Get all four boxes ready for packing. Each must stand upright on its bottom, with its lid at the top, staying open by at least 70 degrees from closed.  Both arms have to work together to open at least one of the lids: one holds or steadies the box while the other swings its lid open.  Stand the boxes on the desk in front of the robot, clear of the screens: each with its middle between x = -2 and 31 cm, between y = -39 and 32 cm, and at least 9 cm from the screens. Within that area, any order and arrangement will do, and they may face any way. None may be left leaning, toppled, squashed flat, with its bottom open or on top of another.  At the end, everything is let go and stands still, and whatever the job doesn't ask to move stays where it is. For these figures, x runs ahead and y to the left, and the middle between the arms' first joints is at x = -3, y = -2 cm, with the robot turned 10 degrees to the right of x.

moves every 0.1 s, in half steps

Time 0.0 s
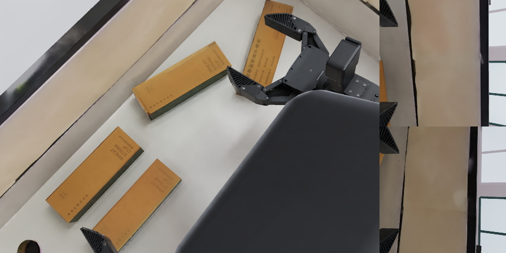C580 R519656317421525556558499581108e631605231 L444661232440529574578499563108e536606128

R510512499510492490486
R521524496520484481486
R526532495525480477488e545476568
R526530495525480474495e547472579
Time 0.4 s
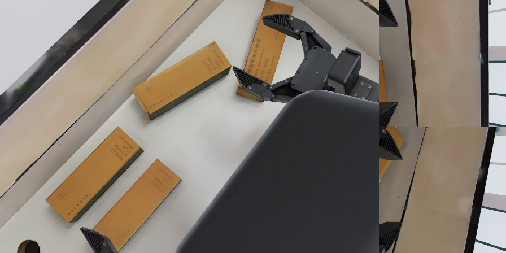C580 R522659317419526553550484585094e635603237 L444661232440529574578499563108e536606128

R521530491523480472500
R523528495523484472500
R523526498523484472500e519476534
R521524499522484471500e517474536
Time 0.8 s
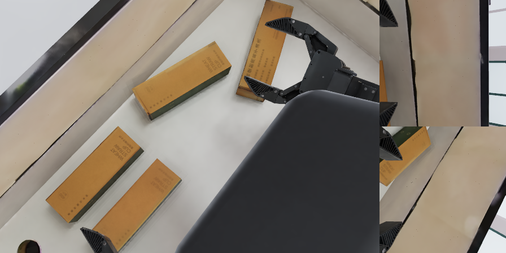C580 R527665315419535547531457585094e640598246 L444661232440529574578499563108e536606128

R518524499522486471500
R516520499522486471500
R516518499521486469500
R516516499521486469500
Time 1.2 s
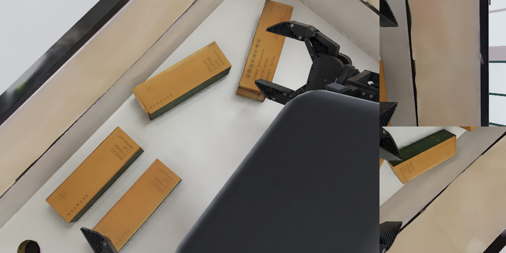C580 R531670315423546545510439579094e642594249 L444661232440529574578499563108e536606128

R513516499519488471500
R511516500519488471500
R509516497518488469500
R509516497516490468500
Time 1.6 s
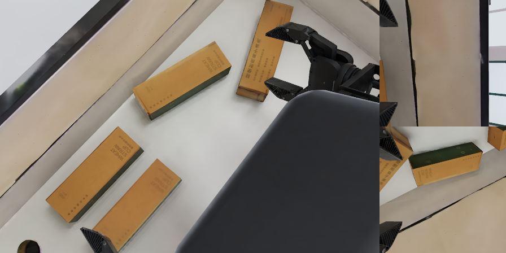C580 R534674316432556547488428569094e643593252 L444661232440529574578499563108e536606128

R507514499515490469500
R506514500515488469500
R504514502515488469500e494526500
R503514500515490469500e490534495
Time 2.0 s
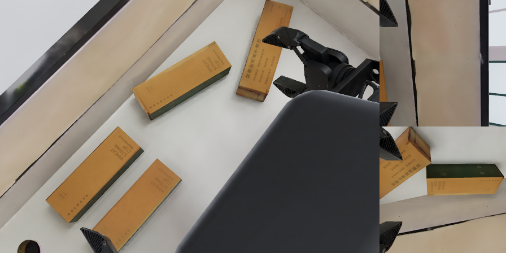C580 R536678316443567548464427558094e643596254 L444661232440529574578499563108e536606128

R504514504515492469500
R500514503512490469500
R500514506512490469500
R500516508514490468500
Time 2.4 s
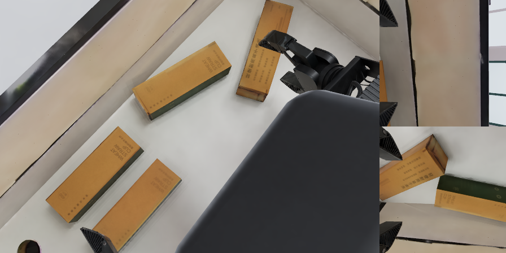C580 R538681317458574552442434547094e640604255 L444661232440529574578499563108e536606128

R500518508512490466500
R500518511511490468500
R500518511511490468500
R500518514509490466500
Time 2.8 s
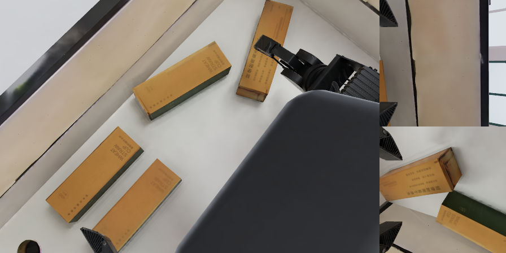C580 R540685319472578555425446538094e637614257 L444661232440529574578499563108e536606128

R498520516508488468500
R497518520509488466500
R498518518508488468500
R494514520506490475500
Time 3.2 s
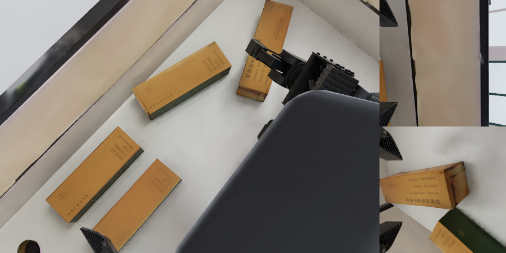C580 R541690322489581558410468529094e631624263 L444661232440529574578499563108e536606128

R497512517505492479500
R495510513503492483500
R497508511503494483500
R498508513505494485500
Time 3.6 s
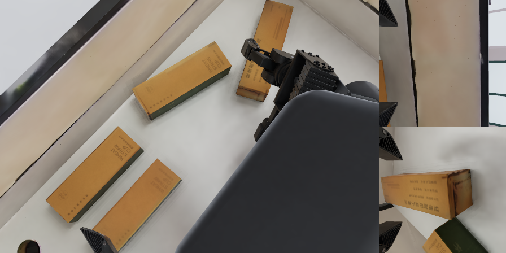C580 R541692325498580559405480524094e628629268 L444661232440529574578499563108e536606128

R497510514503494486500
R501510510502494487500
R497504506500496494500
Re496504493
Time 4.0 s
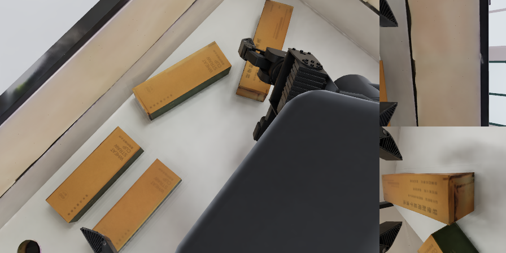C580 R541693326501580560403486520094e626631271 L444661232440529574578499563108e536606128

Re497504491
hold
hold
hold
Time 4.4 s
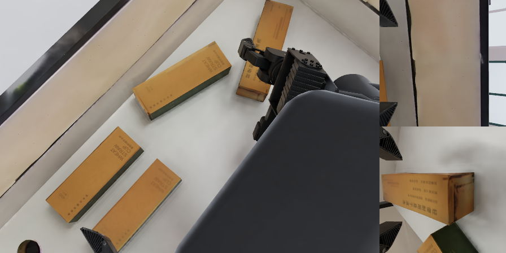C580 R540693326501580560403486520094e625631270 L444661232440529574578499563108e536606128

hold
R507518516500504494500
R513534529497508489500
R508526523497506491500
R504520521499506496500
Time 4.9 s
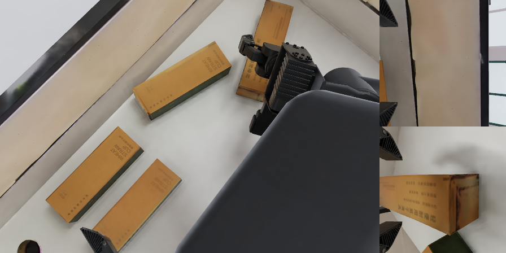C580 R542698330508581559403492524094e622634272 L444661232440529574578499563108e536606128

R507528519497506494500e478522491
R507526519499506493500e476522489
R504520516497506494500
R501512510
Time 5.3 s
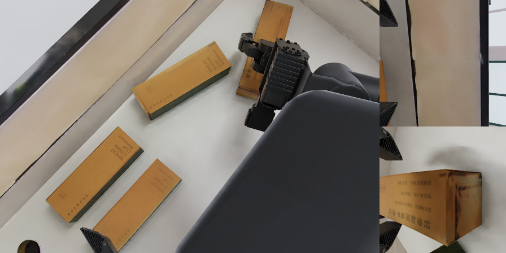C580 R544703333513581557404496527094e619638271 L444661232440529574578499563108e536606128

R501510510500502497500
R503512509500502497500
R503514509499504496500e485512487
R501514507e482514484
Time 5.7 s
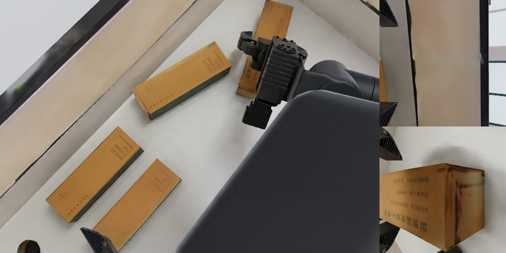C580 R544705335516581557404499529094e617639271 L444661232440529574578499563108e536606128

R503512509499504499500
R503510509
R500504503
hold
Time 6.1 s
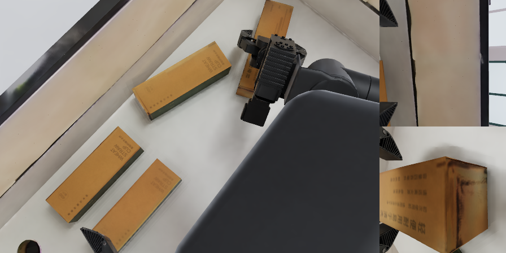C580 R545706336517581556405500530094e615640270 L444661232440529574578499563108e536606128

hold
hold
R500502500499500499460 L500500500500500500482
R500502500499500499460 L500500500500500500482
R500500500500500500460 L500500500500500500485
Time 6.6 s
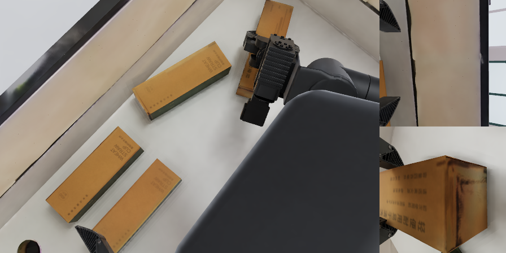C580 R544706336518581556405500530065e615640270 L444661232440529574578499563094e536606128

R500500500500500500472 L500500500500500500493
R500500500500500500478
R500500500500500500478
R500500500500500500478
hold
L522498518501510504500
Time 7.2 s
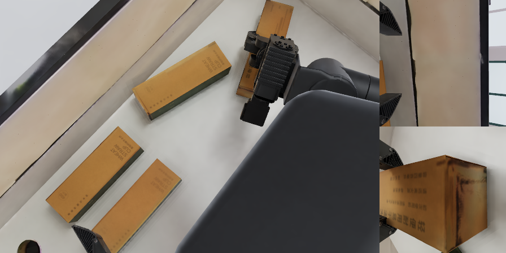C580 R544706336518581556405500530063e615640270 L444661232441529575579500562090e534606127

L542496535503522506500
R503486494494508514490 L551500542504526504500e439502464
R503472489488514525490 L548496545504524507500e432506463
R505466487486516529490 L552498550503526506500
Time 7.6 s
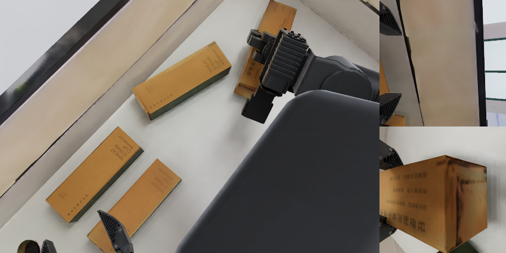C580 R544703334511586550407490536063e618638267 L454660241453525585588503547090e526607122

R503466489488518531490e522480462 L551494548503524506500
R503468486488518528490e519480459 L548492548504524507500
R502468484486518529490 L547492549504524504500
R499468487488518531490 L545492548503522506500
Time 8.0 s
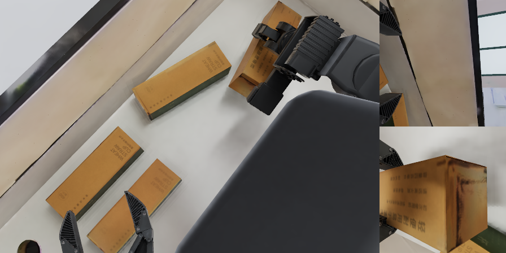C580 R543697331496591540417475549063e622634261 L464659251468521592595506532090e520611122

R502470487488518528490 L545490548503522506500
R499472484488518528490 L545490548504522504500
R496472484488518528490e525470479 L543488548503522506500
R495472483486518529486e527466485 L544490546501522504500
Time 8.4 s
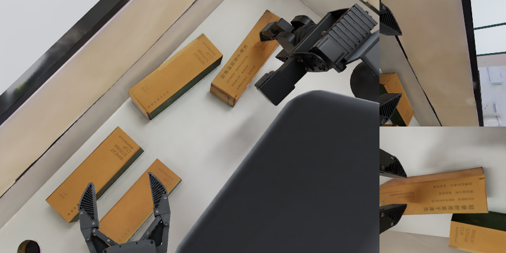C580 R542691327480592533431463563042e625629254 L473657260482519596598509517090e515617123

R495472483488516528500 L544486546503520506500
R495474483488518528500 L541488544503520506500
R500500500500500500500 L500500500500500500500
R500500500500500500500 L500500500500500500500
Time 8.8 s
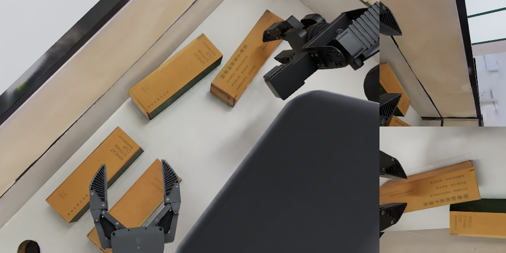C580 R542688326473591530440460569040e627626251 L478656265489518598599511509090e511621124

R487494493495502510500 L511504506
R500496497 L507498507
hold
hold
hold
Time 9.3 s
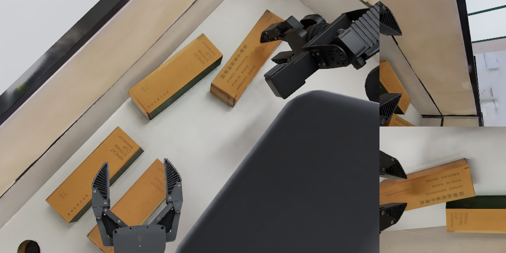C580 R540688325470591529442459570040e627626251 L479656266490518598599511508090e511621125

R494504503502494487540
R490510504504488475540
R477512505504486475540
R476514504504486475526
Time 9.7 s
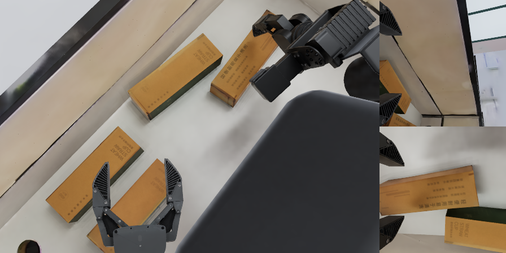C580 R540690325484595529431469565083e623632259 L479656266490518598599511508090e511621125

R477512505504486475514e470538570
R477512505502484473506e467534570
R480512505504484472500
R479512507505484473500
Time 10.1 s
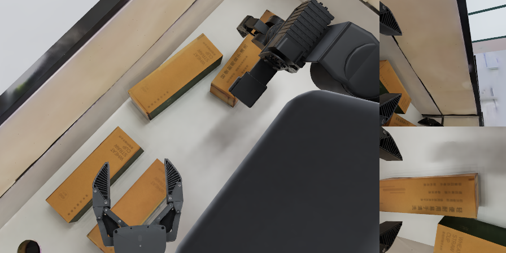C580 R537693326501595530420483557093e616639270 L479656266490518598599511508090e511621125

R487526507499492482500
R497538511495500489500
R504528507496502493500
R501524504496500493500
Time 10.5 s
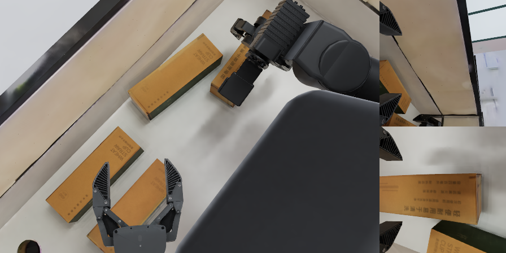C580 R537699328509596528418491557093e611643275 L479656266490518598599511508090e511621125

R503526503496500493500
R503526506494502494500
R503522503496502496500
R503516503499502496500
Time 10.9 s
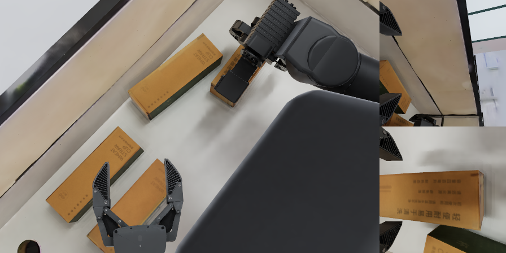C580 R537703329513596525419496558093e609644276 L479656266490518598599511508090e511621125

R501516501497500497500
R501514501496500496500
R504514504
R501514504499500496500
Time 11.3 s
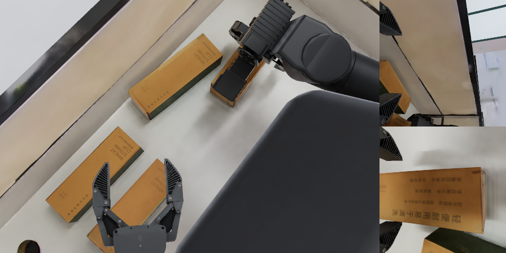C580 R538706330515596523419499559093e608645277 L479656266490518598599511508090e511621125

R501510501
hold
hold
hold
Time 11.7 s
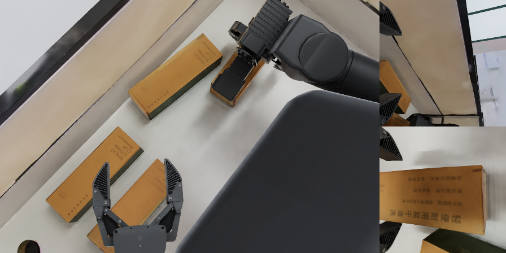C580 R538707330516596523419500559093e607645277 L479656266490518598599511508090e511621125

R500500497500500500460
R500500497500500500460
R500500500500500500460
R500500500500500500472
